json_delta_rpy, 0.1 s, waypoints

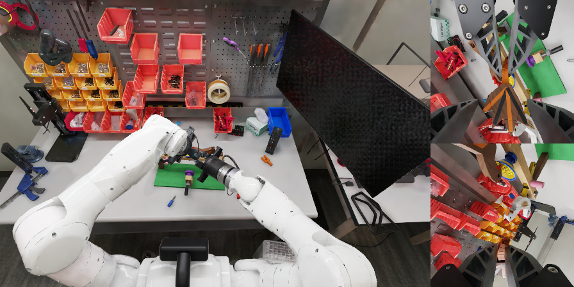R 429 3 333, 67 70 -27, -72 50 -48, 7. L 438 36 361, 50 -8 -86, -72 52 -46, 53. Camera -81 -61 1046, 62 -2 -78, 0 -100 3

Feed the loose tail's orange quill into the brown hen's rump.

{"right": {"position": {"x": -0.1, "y": -0.6, "z": -0.9}, "rotation": {"roll": -0.1, "pitch": -0.1, "yaw": 0.1}, "grip": 0.00}, "left": {"position": {"x": 5.5, "y": 1.3, "z": -9.8}, "rotation": {"roll": 0.2, "pitch": 0.1, "yaw": 0.3}, "grip": 0.16}}
